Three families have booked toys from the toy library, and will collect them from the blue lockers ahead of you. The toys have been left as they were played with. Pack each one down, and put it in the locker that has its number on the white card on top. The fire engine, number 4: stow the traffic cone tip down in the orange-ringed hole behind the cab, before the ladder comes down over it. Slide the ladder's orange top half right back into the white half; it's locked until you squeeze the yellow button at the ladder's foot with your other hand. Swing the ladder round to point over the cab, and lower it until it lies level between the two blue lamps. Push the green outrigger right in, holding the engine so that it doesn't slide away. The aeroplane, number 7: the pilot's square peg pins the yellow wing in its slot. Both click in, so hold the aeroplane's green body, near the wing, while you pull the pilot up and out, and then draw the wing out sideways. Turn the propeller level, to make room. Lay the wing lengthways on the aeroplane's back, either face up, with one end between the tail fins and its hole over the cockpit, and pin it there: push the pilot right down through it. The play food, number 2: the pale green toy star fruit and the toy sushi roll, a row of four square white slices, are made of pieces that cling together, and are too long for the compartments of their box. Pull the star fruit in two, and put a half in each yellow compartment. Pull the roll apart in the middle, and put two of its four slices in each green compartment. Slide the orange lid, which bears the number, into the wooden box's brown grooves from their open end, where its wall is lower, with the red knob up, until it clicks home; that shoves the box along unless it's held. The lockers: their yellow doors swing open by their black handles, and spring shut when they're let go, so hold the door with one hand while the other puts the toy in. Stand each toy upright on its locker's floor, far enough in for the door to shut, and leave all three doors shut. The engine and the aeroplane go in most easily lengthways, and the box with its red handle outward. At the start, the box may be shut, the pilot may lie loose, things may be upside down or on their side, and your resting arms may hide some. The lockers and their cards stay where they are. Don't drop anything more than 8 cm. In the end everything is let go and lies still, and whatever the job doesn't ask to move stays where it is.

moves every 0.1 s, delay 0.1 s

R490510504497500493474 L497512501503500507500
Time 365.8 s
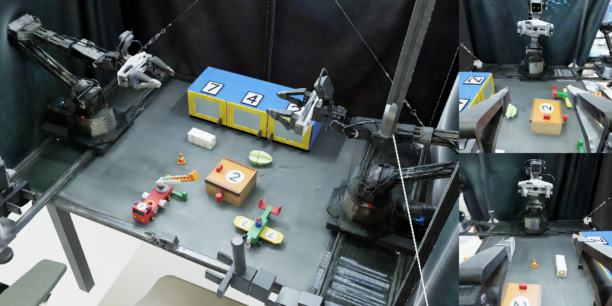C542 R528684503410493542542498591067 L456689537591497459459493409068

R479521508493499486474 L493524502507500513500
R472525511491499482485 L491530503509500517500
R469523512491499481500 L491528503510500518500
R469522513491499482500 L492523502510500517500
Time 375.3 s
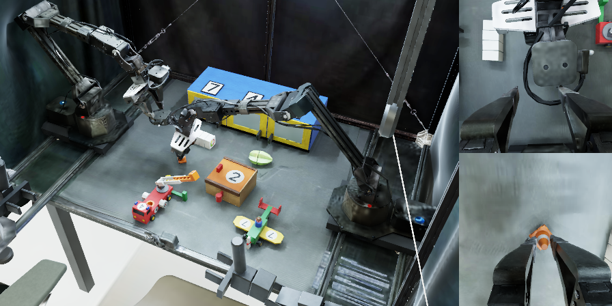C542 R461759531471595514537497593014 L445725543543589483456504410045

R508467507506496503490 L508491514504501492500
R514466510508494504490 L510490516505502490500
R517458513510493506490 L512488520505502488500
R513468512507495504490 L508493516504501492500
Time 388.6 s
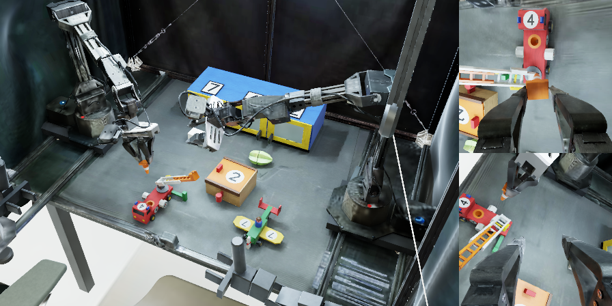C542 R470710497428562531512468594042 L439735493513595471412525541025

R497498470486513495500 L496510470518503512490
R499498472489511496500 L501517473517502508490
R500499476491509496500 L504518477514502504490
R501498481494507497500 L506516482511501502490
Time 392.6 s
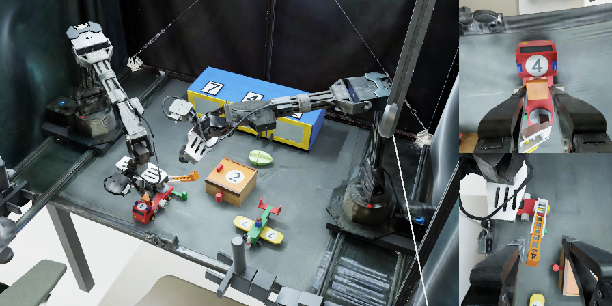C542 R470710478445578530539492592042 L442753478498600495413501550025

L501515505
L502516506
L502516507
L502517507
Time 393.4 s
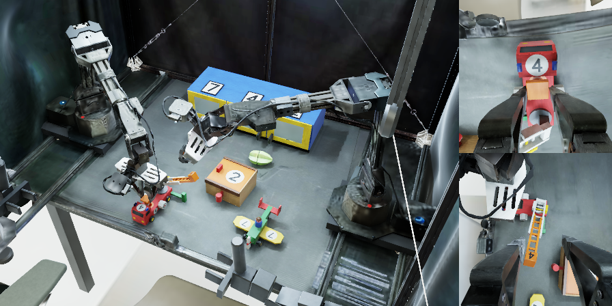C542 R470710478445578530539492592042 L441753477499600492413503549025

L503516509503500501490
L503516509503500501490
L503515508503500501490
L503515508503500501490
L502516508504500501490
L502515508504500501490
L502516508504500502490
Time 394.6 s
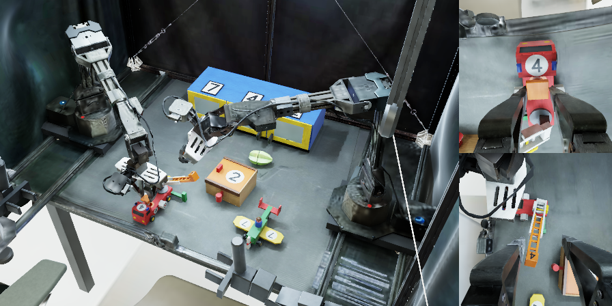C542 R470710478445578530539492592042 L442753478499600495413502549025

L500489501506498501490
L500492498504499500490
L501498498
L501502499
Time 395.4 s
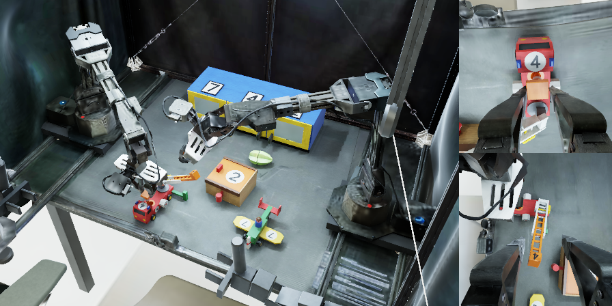C542 R470710478445578530539492592042 L442749478499600501412499548025

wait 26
L501502502
L502504504
L503506506
L502506507
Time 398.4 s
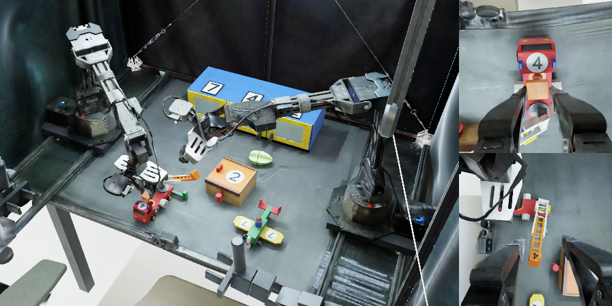C542 R470710478445578530539492592042 L442750478500600500412500548025

L501505507
L500504506
L500504506
L500503506
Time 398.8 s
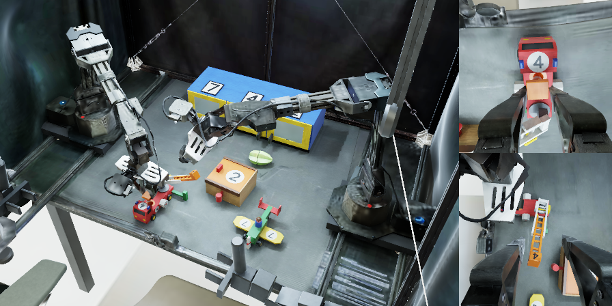C542 R470710478445578530539492592042 L442750478500600500412500547025

L501502504
L501501503
hold
hold
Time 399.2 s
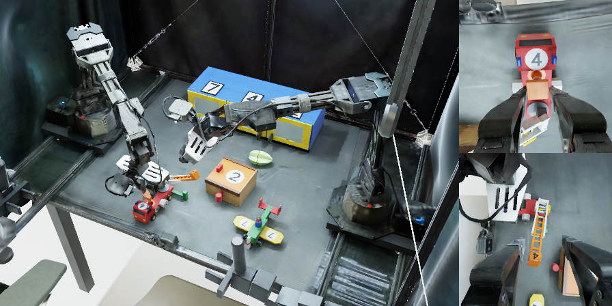C542 R470710478445578530539492592042 L442751480499600501412499547025

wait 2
L500502500
L500505500
L500508500
L500510500
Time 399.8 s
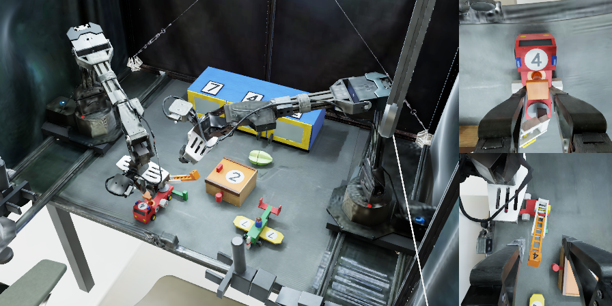C542 R470710478445578530539492592042 L443752480499600500412499547025

L499510500
L499511501
L498512501
L499512500
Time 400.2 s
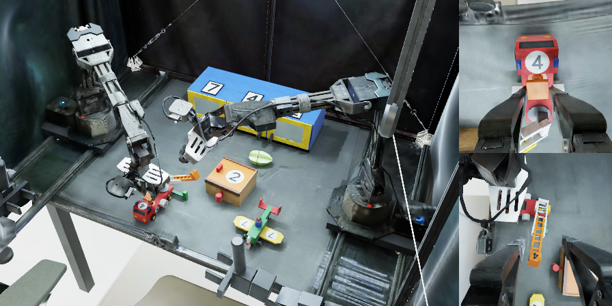C542 R470710478445578530539492592042 L443754480500600500412500547025

L499509500
L499507501
L499504500
L499504501
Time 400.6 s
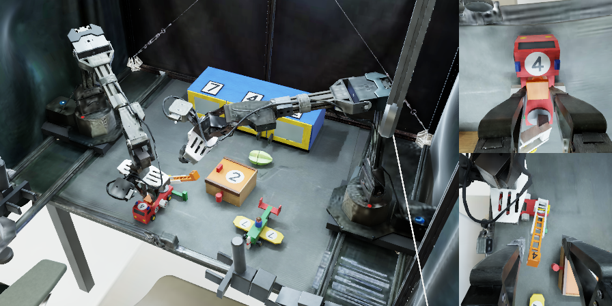C542 R470710478445578530539492592042 L443756480500600500412500547025

L498504501
L499503500
L499504500
L499503501
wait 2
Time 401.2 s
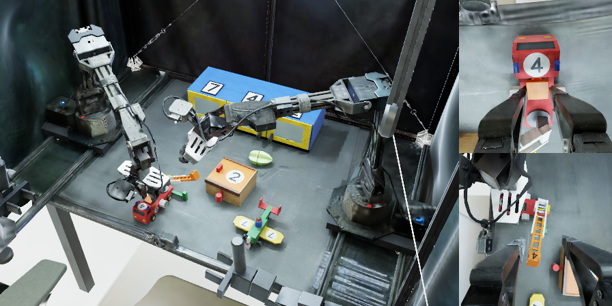C542 R470710478445578530539492592042 L442757480499600501412499547025

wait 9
L500499499500500500514
L499499499500500501512
L501499499499500501509
hold
L502499499
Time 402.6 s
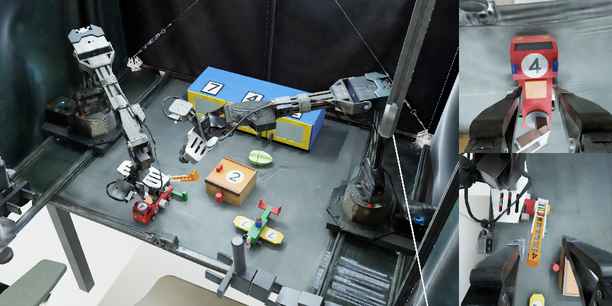C542 R470710478445578530539492592042 L442757480498600501412498547035

L502499500
R510504493497508500500 L501486500
R521507484495515499500 L500472501499499499500
R527509479494518499500 L496467503493494498522
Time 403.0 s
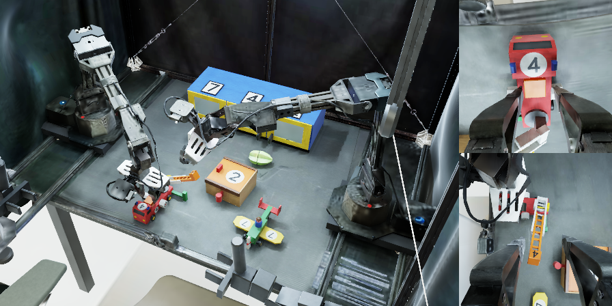C542 R472711477447579531545495589042 L442756481497600502412497548035

R527509478495517499500 L493469505489489498522
R514513491497511499500 L489478509486485499513
R502518502498506499500 L489483513485484499500
R498514506500503500500 L489487512484484500500
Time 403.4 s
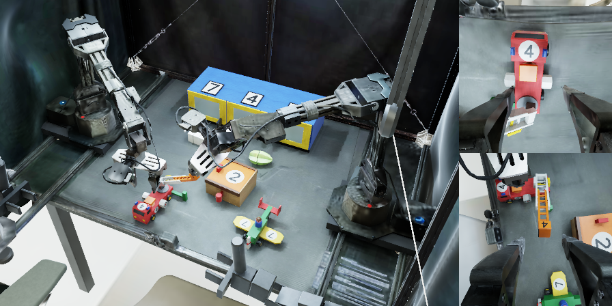C542 R478715470452581534559500581042 L439747483500599489407504536057

R499510506 L491489511484484501500
R500507505 L495493509484485502500
R500505504 L496496508484485503500
R500504505 L498498507483485503500
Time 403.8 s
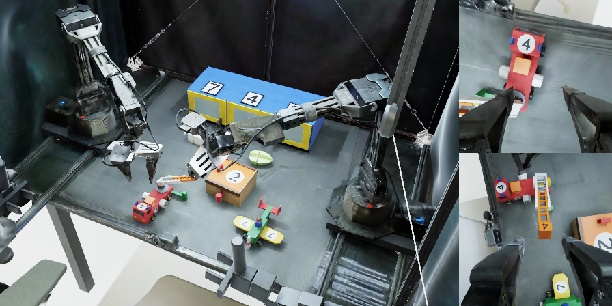C542 R478716470452581535559501580042 L436744486502595470402508517057

R500504504 L500499506483484503500
R500502503 L501500506484484502500
L501500506485484501500
L500500506486483500500
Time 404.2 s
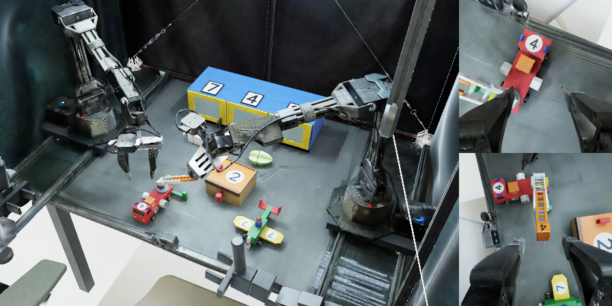C542 R478717471453581535560500580042 L437743488507588453400506497057

L500501507486483500500
L501501508487482499500
L502502509488481498500
L502501509489481497500
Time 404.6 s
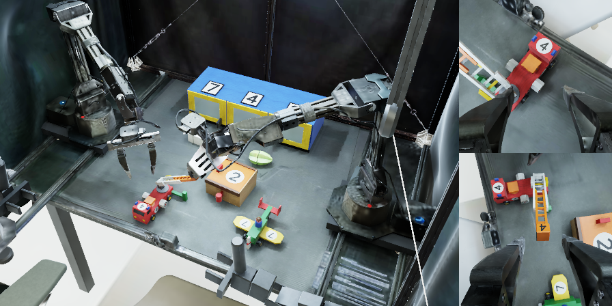C542 R478717471453581535560500580042 L438742491522577440404505472057

L500503510491481497500
L499503509493482496500
L500503509494481495500
L502503507494484495500
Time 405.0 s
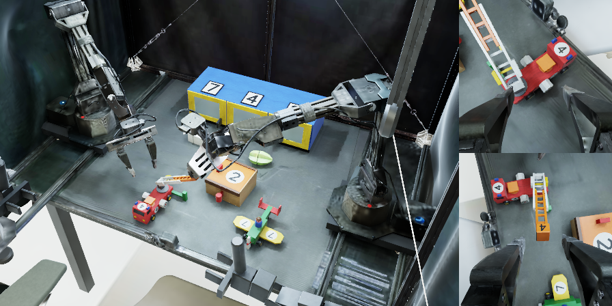C542 R478717471453581535560500580042 L439742493538570439413505452057

L501503506499488497500
L503504507500486497500
L507505508496482498500
L510506508493480497500
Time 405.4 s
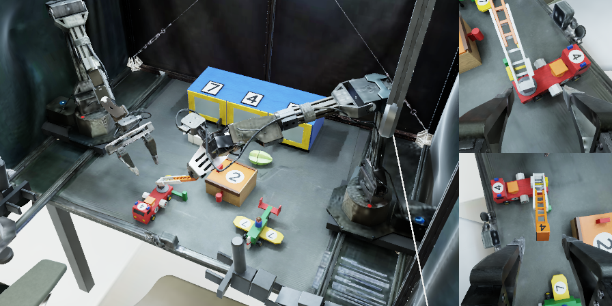C542 R478718471453581535560500580042 L441741495553563443423507437057

L512506505491485496500
L512506503490489495500
L507506501494495496500
L504507498499500497500
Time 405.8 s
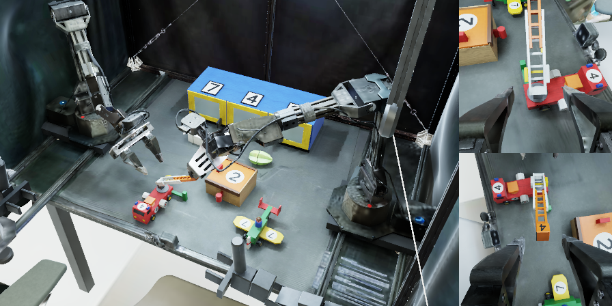C542 R478718471453581535560500580042 L446741497566554448438499421057

L504510497
L504510496501501499500
L506508497
L508505495500500499500
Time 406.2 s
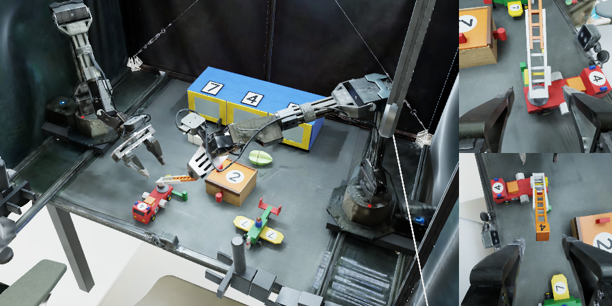C542 R478718471453581535560500580042 L448744496567552447438500422057

L508506494
L507504495499499499500
L504502497
L502501497
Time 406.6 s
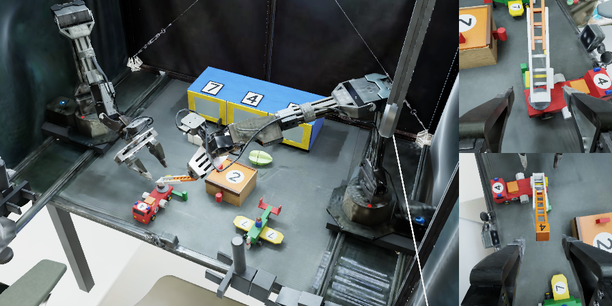C542 R478718471453581535560500580042 L449745495567552447438500421057

L501500497
L501501497
L501501497
L500500497
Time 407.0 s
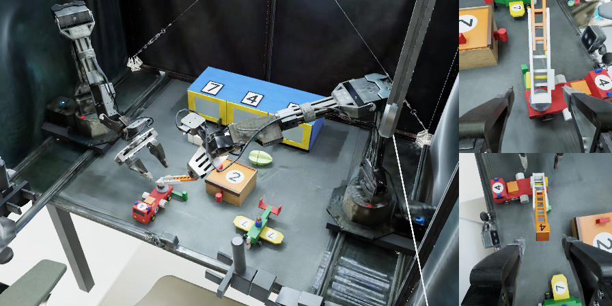C542 R478718471453581535560500580042 L450746495568552447439500421057

L500499498
hold
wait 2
R497505502499500499500 L503504496
R495510505499501498500 L506507493500501499500
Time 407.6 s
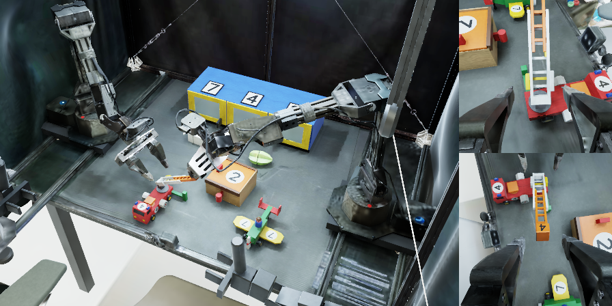C542 R478718471453581535560500580042 L450746494568551447439500421057

R494510506 L507507492
R493506505 L506505495500501498500
R493504503 L507504496
R494503503 L507503497
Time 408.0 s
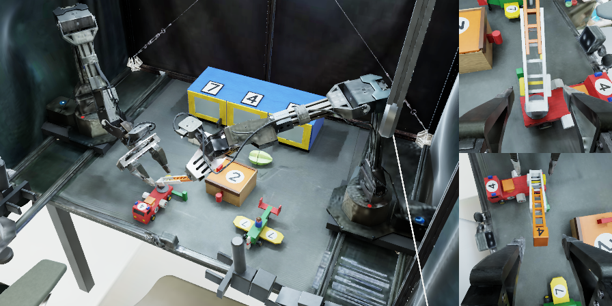C542 R477722473456582536561499579042 L451748492567551446437501422057

R494503503499500500500 L508503497
R493503503 L508503498
R493503503 L508503498
R493498501 L505502500
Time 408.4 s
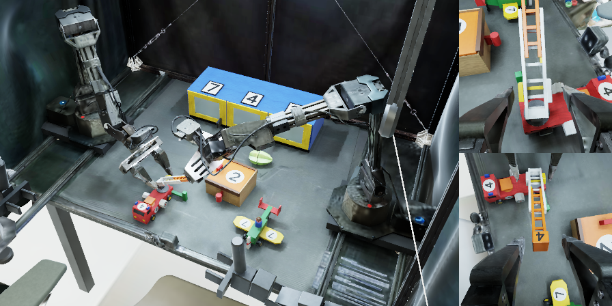C542 R476725474457583535561498579042 L453749490567550446437501422057

R494496500 L504500501
R495493500 L503499501
R495494500 L502499502
R495494499 L502499502
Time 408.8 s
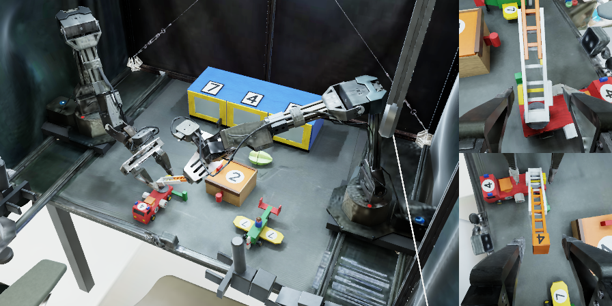C542 R476726475457583535561498579042 L454750489567550446437501422057

R495494500 L502499502
R497495500 L501499502
R498497500 L501499501
R498497499
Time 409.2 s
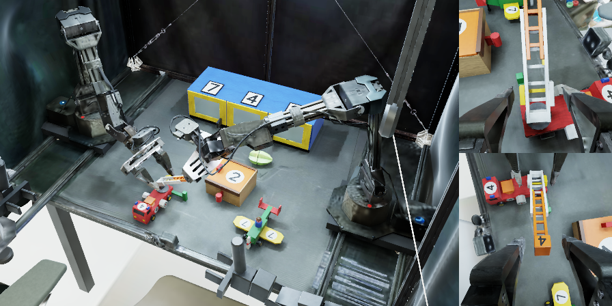C542 R475725475456583535561499579042 L454750490568550446437501422057

hold
hold
hold
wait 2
R501500500500500500467 L500500501500500500460
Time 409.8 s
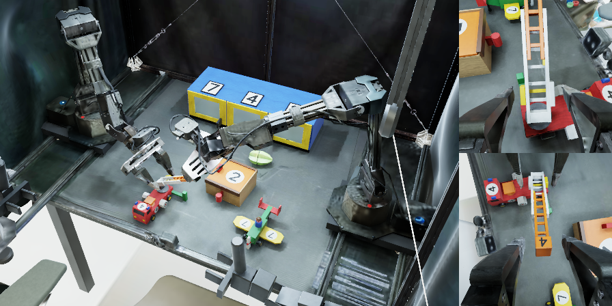C542 R474724475456583535561500579042 L455750490568550446438501422057

R501500500501499500467 L500500501500500500460
R500500500500500500480 L500499500500500500460
R500500500500500500492 L500500500500500500465
R500500500500499500492 L499500500500500500466
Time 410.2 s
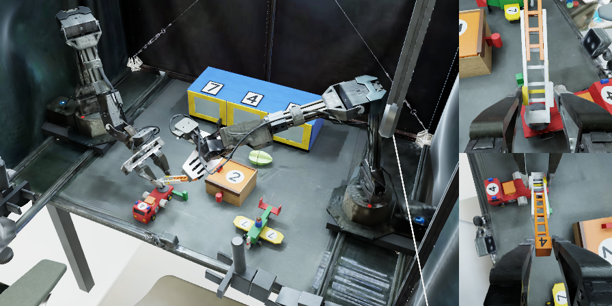C542 R475724475456583535561500579018 L455750490568550446438501422035

R500500500500499500491 L499501501500500500466
hold
hold
hold
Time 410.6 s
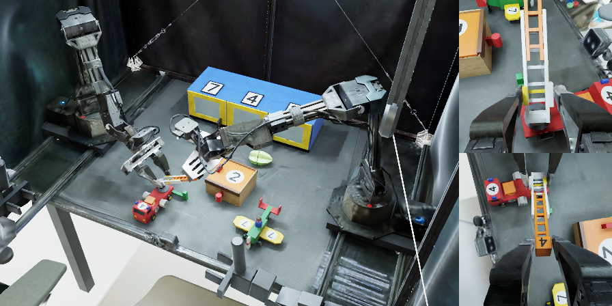C542 R474724475456583535561500579018 L455750490568550446438501422035

hold
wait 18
R495505503
R491510507
R486513511
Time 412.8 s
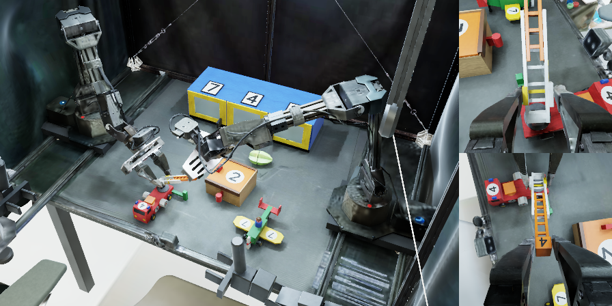C542 R474725475456583535561500579018 L455750490568550446438500422035

R483516511
R483516511
R484514511
R487512508
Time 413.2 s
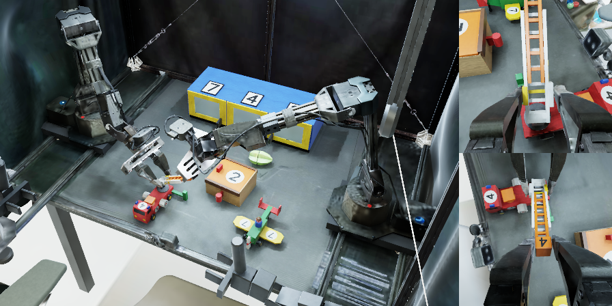C542 R470729479455582535561500579018 L455750490568550446438500422035

R489510507
R490508505
R491509505
R491507504
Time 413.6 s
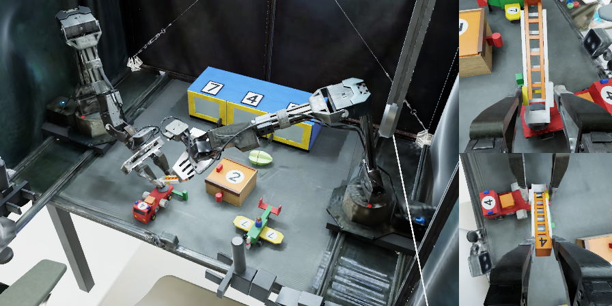C542 R467731481455582535561500579018 L455750490568550446438500422035

R492508504
R491508505
R491507505
R493506504
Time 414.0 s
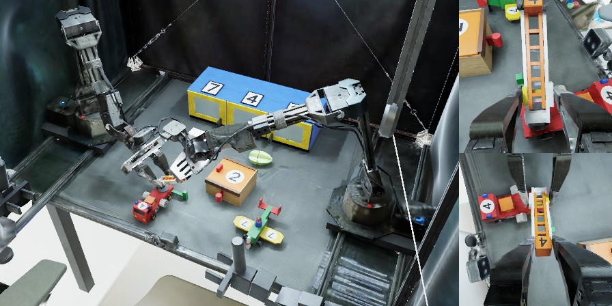C542 R465733482455582535561499579018 L455750490568550446438500422035

R495505501
R496504501
R496504501
R496503501
R496503501
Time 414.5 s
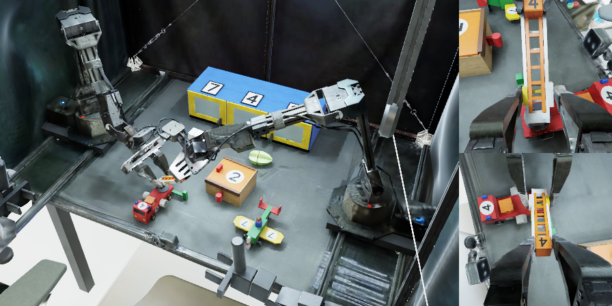C542 R465733482455583535561499579018 L454750490568550446438500422035

R497503502
R497503501
R498504502
R498503501
